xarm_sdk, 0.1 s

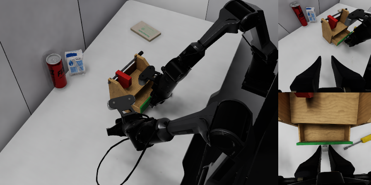R 291 18 51, 31 -5 -95, -14 -99 0, 16. L 307 205 142, 49 -51 -71, -72 -69 1, 29. Camera -14 731 1023, 30 -57 -77, -89 -46 0
right.set_servo_cartesian([291.2, 18.2, 51.2, 179.9, -18.5, -8.0])
right.set_gripper_position(136)
left.set_servo_cartesian([307.0, 205.3, 141.8, 179.4, -45.0, -45.6])
left.set_gripper_position(247)

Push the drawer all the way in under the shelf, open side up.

right.set_servo_cartesian([298.9, 16.8, 51.4, 180.0, -18.1, -8.9])
right.set_gripper_position(5)
left.set_servo_cartesian([307.1, 205.5, 141.7, 179.4, -45.0, -45.6])
left.set_gripper_position(252)
